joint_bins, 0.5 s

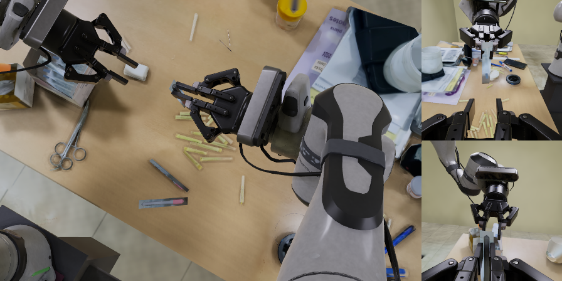R joints -105 -11 125 -133 100 101 -141, 430 122 315, -10 98 -18, 99 11 4, 12. L joints -66 -41 87 -144 -29 120 117, 423 237 280, 3 -93 -37, -100 -4 2, 32. Camera 240 -39 1095, 18 10 -98, 48 -87 0

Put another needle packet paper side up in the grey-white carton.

119 117 127 131 148 101 132 0 101 96 149 133 109 132 140 93
